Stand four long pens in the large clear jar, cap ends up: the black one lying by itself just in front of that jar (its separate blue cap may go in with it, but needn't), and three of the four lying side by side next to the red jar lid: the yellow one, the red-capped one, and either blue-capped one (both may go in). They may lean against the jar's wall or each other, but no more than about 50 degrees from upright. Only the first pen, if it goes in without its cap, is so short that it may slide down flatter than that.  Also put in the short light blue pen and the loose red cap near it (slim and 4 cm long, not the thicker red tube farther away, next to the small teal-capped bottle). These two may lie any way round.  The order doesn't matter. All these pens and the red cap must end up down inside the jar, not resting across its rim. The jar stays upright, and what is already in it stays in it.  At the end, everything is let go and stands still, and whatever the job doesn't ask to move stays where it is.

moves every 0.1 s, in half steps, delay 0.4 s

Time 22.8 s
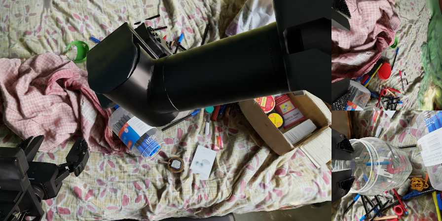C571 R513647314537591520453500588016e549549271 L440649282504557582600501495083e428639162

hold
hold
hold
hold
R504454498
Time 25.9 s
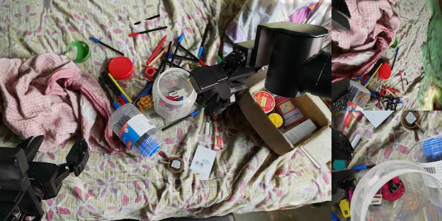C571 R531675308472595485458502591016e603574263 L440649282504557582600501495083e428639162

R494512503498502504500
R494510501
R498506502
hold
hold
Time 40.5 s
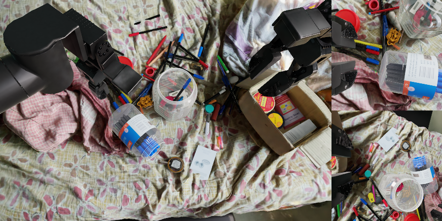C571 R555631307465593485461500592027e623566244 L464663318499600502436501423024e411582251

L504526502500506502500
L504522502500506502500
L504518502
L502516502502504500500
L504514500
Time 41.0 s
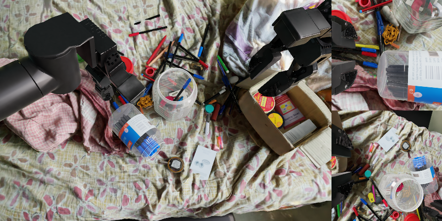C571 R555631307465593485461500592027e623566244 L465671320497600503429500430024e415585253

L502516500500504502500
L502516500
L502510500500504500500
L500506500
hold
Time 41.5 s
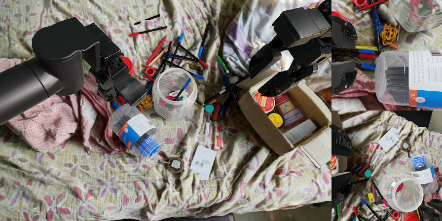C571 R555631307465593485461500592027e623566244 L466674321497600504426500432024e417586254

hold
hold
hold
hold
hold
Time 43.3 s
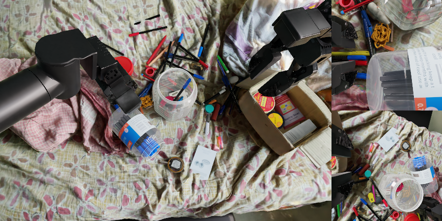C571 R555631307465593485461500592027e623566244 L470684322508600506420510440024e418591253

L502504500
hold
L500504498
L500504498
hold
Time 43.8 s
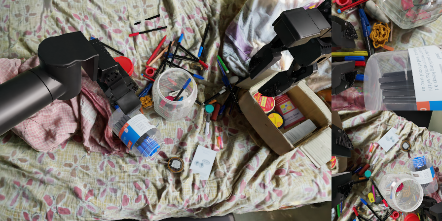C571 R555631307465593485461500592027e623566244 L470687322508599506420510441024e419592253

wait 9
L493504493
L485504486
L480504482
L478504482
L500490500493498511500
L522474520486498521500
L528474521491500513500
L513486513
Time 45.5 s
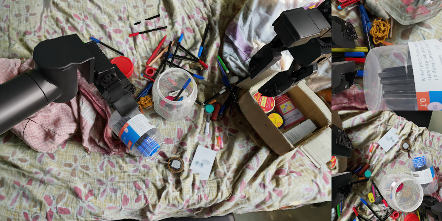C571 R555631307465593485461500592027e623566244 L468687320509599506420511441024e418592253

L494498503
hold
hold
hold
hold
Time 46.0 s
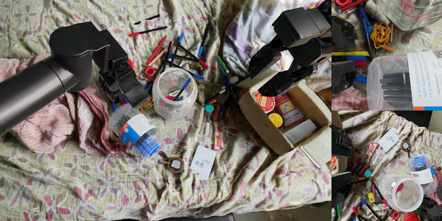C571 R555631307465593485461500592027e623566244 L470684322499600500420499439024e426591256

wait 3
L500504498507500493500
L498510498509500487500
L492514495510500485500
L496510496507500491500
L498510496
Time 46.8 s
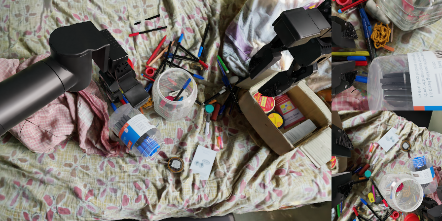C571 R555631307465593485461500592027e623566244 L470684322500600500420501440024e425591256

L502512498
L500514498
L500510500
L500508500
L498508498
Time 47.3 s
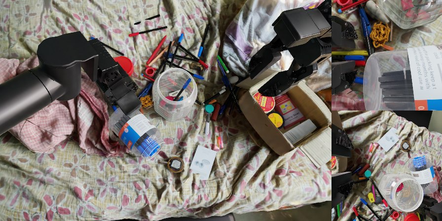C571 R555631307465593485461500592027e623566244 L470686322508600506421510440024e419592253

L498508498
L498508498
L498508498
L498508498
L498508498
L498508498
L498508498
L498508498
L498508498
L498508498
L494506495
L491504493
L485506488
L481506486
L481506486
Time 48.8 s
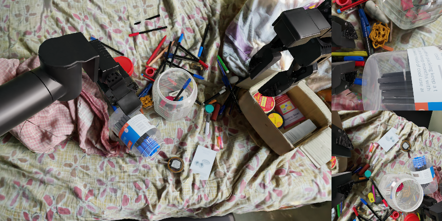C571 R555631307465593485461500592027e623566244 L470687322508599506421510440024e419592253

L481506486
L500492502491500511500
L520476518484500521500
L528474521493500513500
L511486513
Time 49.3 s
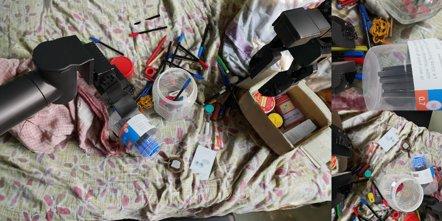C571 R555631307465593485461500592027e623566244 L468687320509599507421511440024e417592252

L492498503
L496498502
hold
hold
hold
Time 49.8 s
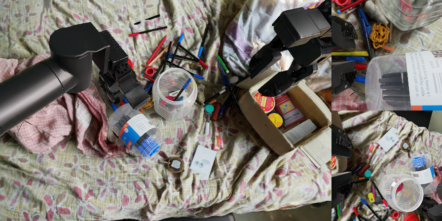C571 R555631307465593485461500592027e623566244 L470684322500600500420500440024e425591256

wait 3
L500510500
L498516498
L500520496
L502520496498502498500
L504514496
L504514496
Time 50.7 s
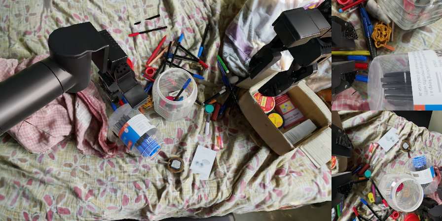C571 R555631307465593485461500592027e623566244 L469684322499600500421500439024e425591256

L506516497
L504518496
L504518496
L503518494
L503516494
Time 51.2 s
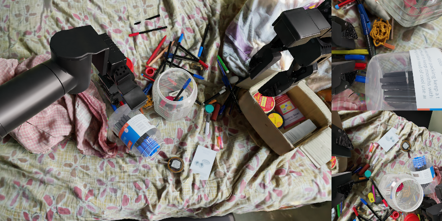C571 R555631307465593485461500592027e623566244 L469687322500600500420500440024e426592256

L503516492
L503516492
L503516492
L503516492
L501516492
L501516492
L503516492
L503516492
L503516492
L503516492
L500508496505500494500
L498502498509500487500
L493502493505500490500
L489506489
L489506487
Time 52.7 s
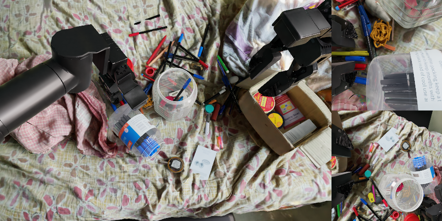C571 R555631307465593485461500592027e623566244 L469687323500600501420501440025e426592256

L487506487
L485508486
L485508486
L506494497495500508500
L525480507491500513500
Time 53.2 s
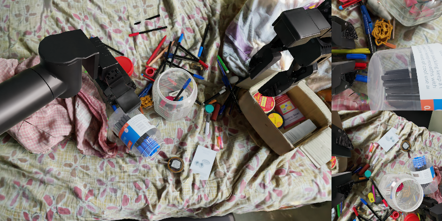C571 R555631307465593485461500592027e623566244 L468687322506600504420507440024e420592254

L531480509493502507500
L516490506
hold
hold
hold
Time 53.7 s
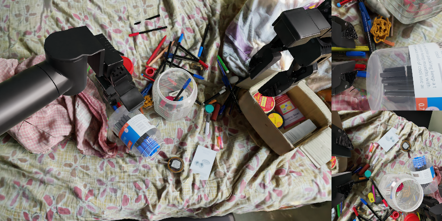C571 R555631307465593485461500592027e623566244 L469685321500600500420500440024e423591255

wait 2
L500508500
L498516500
L500520500
L500518498
L502512500
L500512500
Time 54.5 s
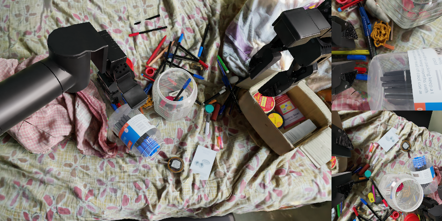C571 R555631307465593485461500592027e623566244 L469685322500600500420499440024e425591256

L502514500
L502516498
L502512498
L502506498
L502504498
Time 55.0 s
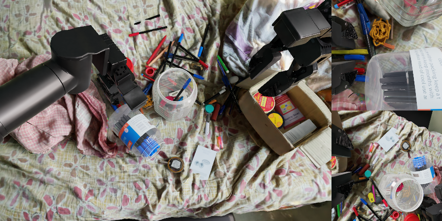C571 R555631307465593485461500592027e623566244 L469688322500600500420499440024e426592256

L502506498
L502506498
L502506498
L502504498
L502504498
L502504498
L502504498
L502504498
L502504498
L502504498
L502504498
L502502498
L502502498500502500495
L502502498500502500495
L500502498500502500495
L500504498500500500494
L500504498500500500495
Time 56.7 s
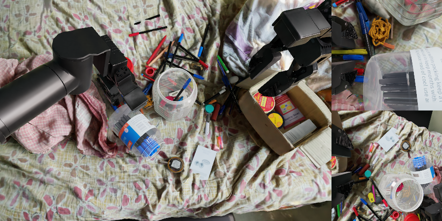C571 R555631307465593485461500592027e623566244 L469689322499600500420499440023e427593256

L500504498500500500494
L500504498500500500494
L500504498500500500494
L500504496500500500494
L500504496500502500495
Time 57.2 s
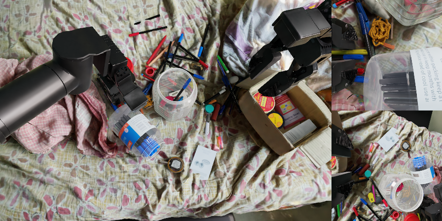C571 R555631307465593485461500592027e623566244 L469689322500600500420500440018e427593256

L498504496500502500495
L494496503498500500507
L489486509
L486462515
L490438517
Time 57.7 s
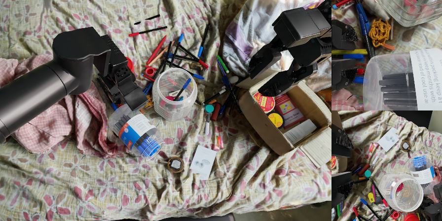C571 R555631307465593485461500592027e623566244 L469689322500600500420500440016e427592256

L494454516
L499480508
hold
hold
hold
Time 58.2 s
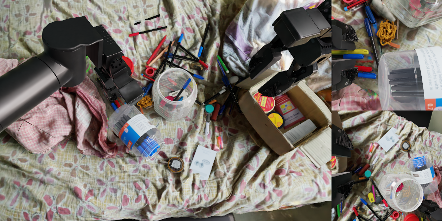C571 R555631307465593485461500592027e623566244 L467682324500600499420499440016e426590257

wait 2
L512474501505488490500
L522452502508474483500
L526440505508468479500
L530440503508468477500
L528442501508468477500
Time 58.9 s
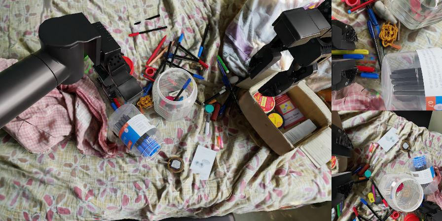C571 R555631307465593485461500592027e623566244 L467680324501600500421500439016e424589256

L528442501508468477500
L528444499508468477500
L528444499508468477500
L528444499508468479500
L528444499508468479500
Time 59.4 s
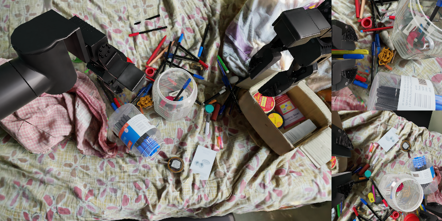C571 R555631307465593485461500592027e623566244 L473666325518598509443518420016e412587251

L528444499508470477500
L526444501508468477500
L526444501508468479500
L528444499508468479500
L528444499508468477500e507534495
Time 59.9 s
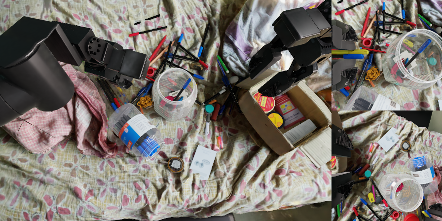C571 R555631307465593485461500592027e623566244 L480652325531592524474533409016e405587246

L530444499508470477500e514540497
L534446497508470477500
L534446497508468477500
L538450498506468477500
L540452498507470475500
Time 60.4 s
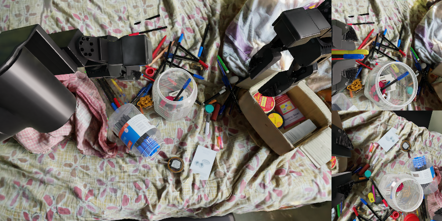C571 R555631307465593485461500592027e623566244 L485638326538583541508542409016e405592244

L543454496509470475500
L543458496508468477500
L545458496506468477500e531476529
L546450501507462475500e547490529
L561444496507456469500e578520524
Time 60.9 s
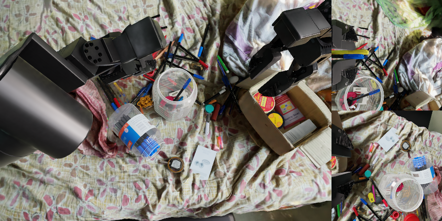C571 R555631307465593485461500592027e623566244 L493625326539571559542543420016e414602247

L571442495507452467500e597538518
L577448492508450465500e602546510
L579456490506448462500e598546504
L576470487506448464500e589546497
L568490487503454468500e575542491
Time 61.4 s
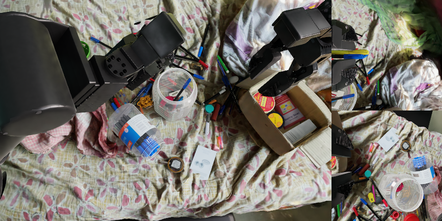C571 R555631307465593485461500592027e623566244 L502618327535561571563541434016e423604250

L540534478503468474500
L506556482506468479500
L490576475504472482500
L484578474503478486500e477554445
L478578476503480486500e471546447
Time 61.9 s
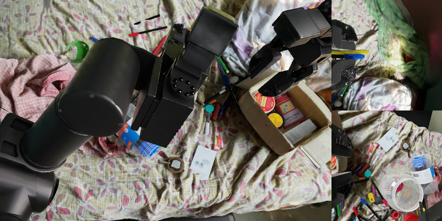C571 R555631307465593485461500592027e623566244 L517610326519547586591523467016e440613249

L485550484501488492500
L492546483501490494500
L487540489503486490500
L488552483501488492500
L489542485501490494500
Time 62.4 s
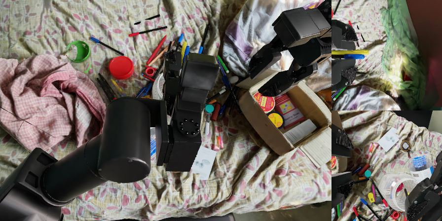C571 R555631307465593485461500592027e623566244 L513626322506541591599511489016e438627237

L491532487501492494500
L495528491500494496500
L495524493500494498500
L495520493500496498500e506516477
L495518493500496498500e506516477
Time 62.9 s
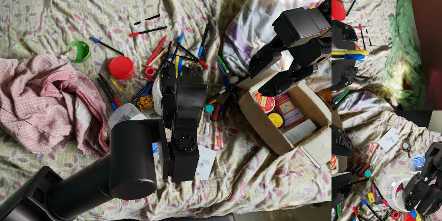C571 R555631307465593485461500592027e623566244 L510635319499539592600504499016e437633229

L496516496500496496500
L498512496500496496500
L496516496500496498500
L496512496500496500514
L498508498500498500510
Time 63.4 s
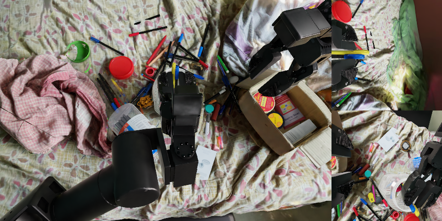C571 R555631307465593485461500592027e623566244 L509639318497538593600501503016e437636224

L500504500500500500507
L500504500
L500506498
L500504498
L500504500
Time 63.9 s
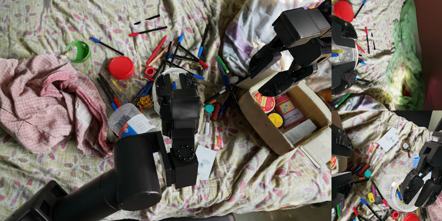C571 R555631307465593485461500592027e623566244 L508640317495537593600499505024e438637222

L498504500
L498504500
hold
hold
hold
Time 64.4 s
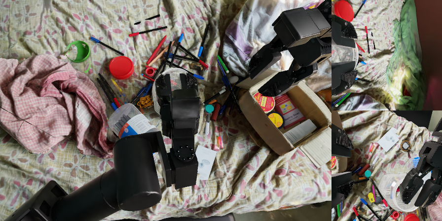C571 R555631307465593485461500592027e623566244 L508641317496537593600499505025e437636223

L492472501497508506500
L482440502495516512500
L467438509498522516500
L461466510498528520500
L457490508494532521500
L457488510496532522500e436462514
L457490510496532522496e439460512
L459494508496530522500
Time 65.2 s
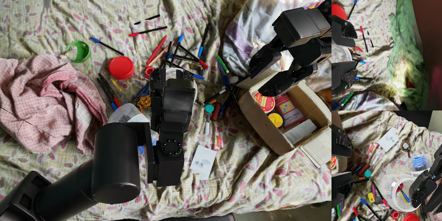C571 R555631307465593485461500592027e623566244 L505634317505541591599509491025e431632227

L459494510496530522495
L463498506496532522500
L463502506496532524500
L465508507496530524500
L469512507496530524500
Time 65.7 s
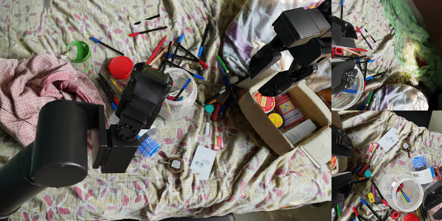C571 R555631307465593485461500592027e623566244 L495635318523549584589525461022e414621231

L467516507496532524500
L469518507496532524500
L469520509496530524500
L473524507496532524500
L471526507496532524500
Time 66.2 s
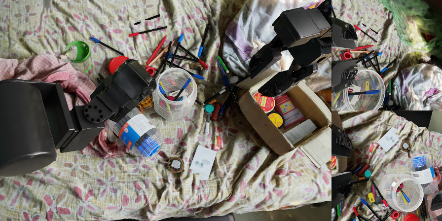C571 R555631307465593485461500592027e623566244 L488638318536560572567537435020e401606233

L473528505496530524500
L473530505496530524500
L476532504494532523500
L475534506493532525500
L477532508496532524500
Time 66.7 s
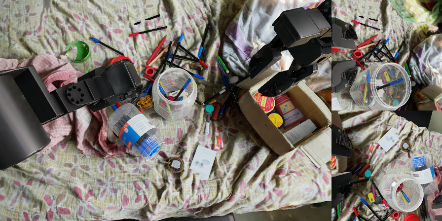C571 R555631307465593485461500592027e623566244 L482644319542571556537543418020e394592234

L481534506496532524500
L478536504494532523500
L481534504494532523500
L479534506494532521500
L481534506494532521500e522498522
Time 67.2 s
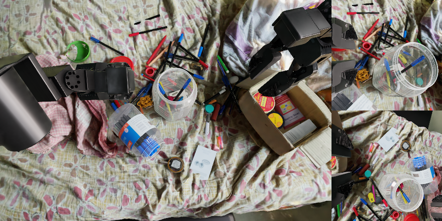C571 R555631307465593485461500592027e623566244 L477653319541583539502542409020e394584237

L479534506496532524500
L483534504496532522500
L482536502494532521500
L479534506494532523500
L481534506494532523500
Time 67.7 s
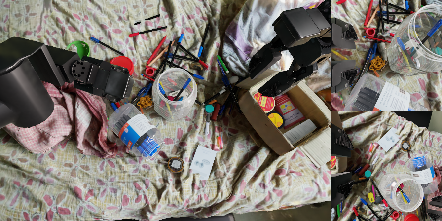C571 R555631307465593485461500592027e623566244 L472662319532592522467533411020e399581242

L481534506494532523500
L481530506494530521500
L485524505496526518500
L489520505497520514500
L494512503497512508500
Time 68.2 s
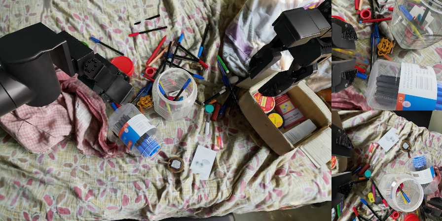C571 R555631307465593485461500592027e623566244 L468671320518598509438518424020e407581249

L496510504499510506500
L494510501499510508500
L494512501497510508500
L494512501497512508500
L494514501497512508500
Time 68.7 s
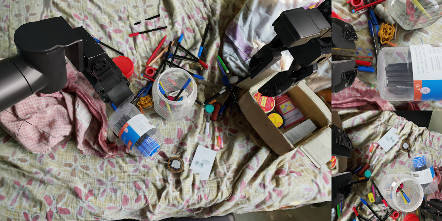C571 R555631307465593485461500592027e623566244 L465676320508600503423508436020e414582253

L496514500497510508500
L498508500500506504500
hold
hold
hold
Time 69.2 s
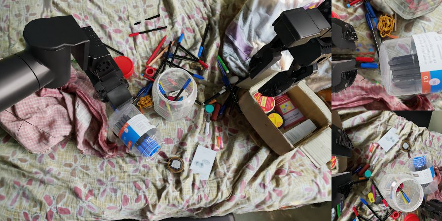C571 R555631307465593485461500592027e623566244 L463679320501600500417501444020e418582255

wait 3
L507522495
L513546489500504500500
L509548487
L503536494
L500516502
L502506500
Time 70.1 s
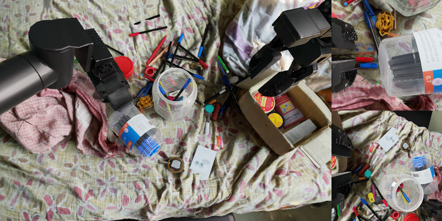C571 R555631307465593485461500592027e623566244 L464682320500600501416501446020e420583256

L506506503
L512506505
L514506505
L516506504
L516506502
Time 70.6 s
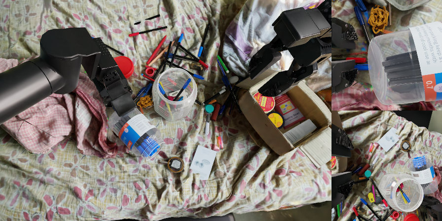C571 R555631307465593485461500592027e623566244 L465687319500600500415500447020e422586256

L518506502
L496486498
L477466494
L476470500
L491482505
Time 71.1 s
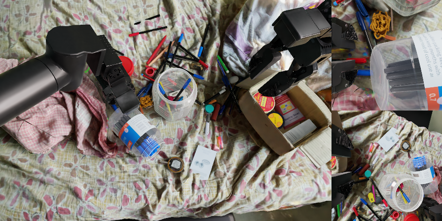C571 R555631307465593485461500592027e623566244 L467687322499600501415500447020e425586257

L504496500
Le500508498
hold
hold
hold
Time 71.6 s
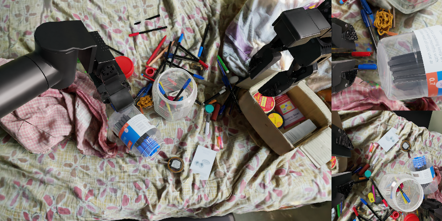C571 R555631307465593485461500592027e623566244 L464683321500600500415500447020e422585256

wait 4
L505508492500498500500
L511516487
L516518483
L511514487498500500500
L507512493
